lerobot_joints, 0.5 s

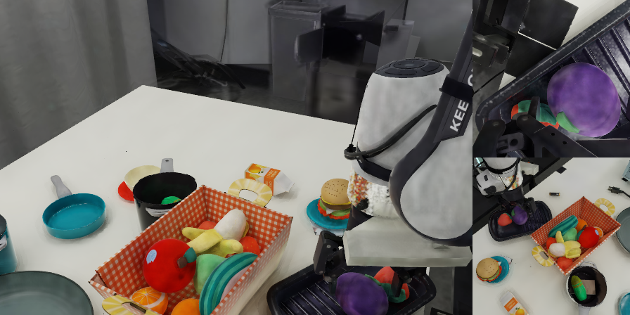R joints -26 11 2 -164 -7 177 52, 318 -126 43, 0 0 -100, 93 38 0, 88. Camera 298 379 556, 35 -78 -52, -91 -40 0
{"j1.pos": -25.8, "j2.pos": 10.9, "j3.pos": 2.5, "j4.pos": -164.1, "j5.pos": -7.4, "j6.pos": 176.6, "j7.pos": 52.1, "grip.pos": 100}

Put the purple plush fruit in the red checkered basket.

{"j1.pos": -22.9, "j2.pos": 15.4, "j3.pos": 0.1, "j4.pos": -162.2, "j5.pos": -8.4, "j6.pos": 179.2, "j7.pos": 54.1, "grip.pos": 100}
